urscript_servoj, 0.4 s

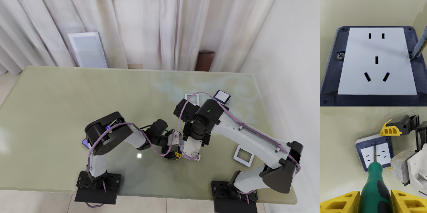R joints 55 86 85 -86 0 -110, 150 -97 206, 3 4 -100, 26 96 4, 29. L joints -50 111 38 34 35 24, 187 -63 23, -3 -86 -52, -100 3 2, 86. Camera -128 18 895, 54 4 -84, 7 -100 0
servoj([0.9642, 1.5014, 1.4864, -1.5037, 0.0061, -1.9150]) # right
rq_move(178) # right
servoj([-0.8786, 1.9329, 0.6626, 0.5918, 0.6085, 0.4113]) # left
rq_move(22) # left

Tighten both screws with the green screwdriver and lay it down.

servoj([0.9551, 1.4889, 1.4735, -1.5042, 0.0058, -1.9202]) # right
rq_move(255) # right
rq_move(37) # left
